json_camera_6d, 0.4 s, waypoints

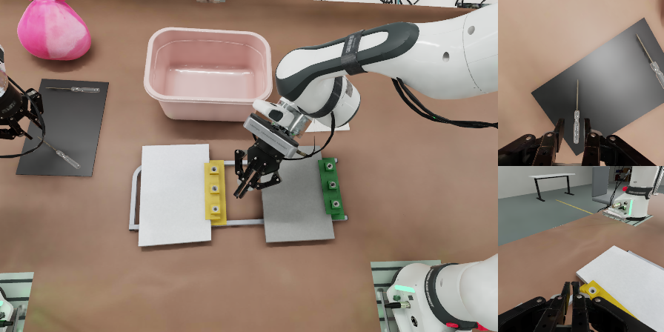R -20 61 773, -55 82 16, -80 -57 19, 5. L -516 -87 782, -10 37 93, 56 -75 35, 27. Camera 859, 10 -37 -92
{"right": {"position": [-0.020, 0.061, 0.773], "rotation": [-0.248, 0.025, -0.968, -0.799, -0.570, 0.190], "gripper": 0.005}, "left": {"position": [-0.516, -0.087, 0.782], "rotation": [-0.822, -0.554, 0.134, 0.562, -0.747, 0.354], "gripper": 0.027}}

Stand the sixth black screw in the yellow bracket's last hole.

{"right": {"position": [-0.073, 0.085, 0.797], "rotation": [-0.188, 0.004, -0.982, -0.793, -0.591, 0.149], "gripper": 0.000}, "left": {"position": [-0.516, -0.087, 0.782], "rotation": [-0.822, -0.554, 0.134, 0.562, -0.747, 0.354], "gripper": 0.027}}
